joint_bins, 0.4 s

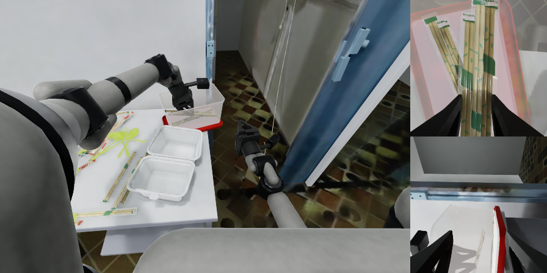R joints 22 11 -16 -115 87 -1 -3, 565 -65 42, 97 23 6, 6 2 -100, 52. L joints -55 23 -44 -63 -5 26 -72, 634 120 65, 4 -36 -93, -99 -14 1, 29. Torso joints 689. Base. Camera 64 58 510, 70 1 -72, 1 -100 -1

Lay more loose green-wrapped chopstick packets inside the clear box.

128 128 128 128 128 128 128 148 132 124 130 134 124 123 130 0 128 128 128 128
